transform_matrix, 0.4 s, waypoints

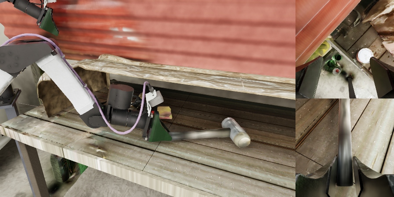R 597 -349 29, 94 -28 -22, -28 -96 0, 28. L 276 295 309, 84 0 -54, 0 -100 -1, 87. Camera 337 -847 408, 32 85 -41, 94 -35 0
right matrix: 0.211 -0.282 0.936 0.597 -0.061 -0.960 -0.275 -0.349 0.976 0.001 -0.220 0.029; gripper: 0.028
left matrix: 0.538 -0.004 0.843 0.276 -0.008 -1.000 0.001 0.295 0.843 -0.007 -0.538 0.309; gripper: 0.087

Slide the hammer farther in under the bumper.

right matrix: 0.296 -0.264 0.918 0.676 -0.073 -0.965 -0.254 -0.368 0.953 0.008 -0.304 -0.001; gripper: 0.000
left matrix: 0.537 -0.004 0.844 0.276 -0.009 -1.000 0.001 0.295 0.844 -0.008 -0.537 0.309
